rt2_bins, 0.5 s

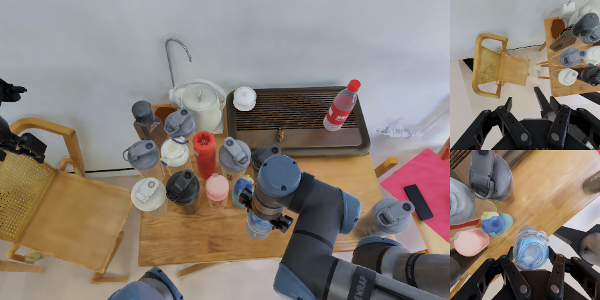R 272 -104 157, 0 0 -100, -65 -76 0, 77. L 397 447 354, 0 1 -100, -14 -99 -1, 87. Camera 63 13 997, 45 -3 -89, -7 -100 0

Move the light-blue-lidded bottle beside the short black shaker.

0 157 104 128 128 128 128 147 128 128 128 128 128 128 0
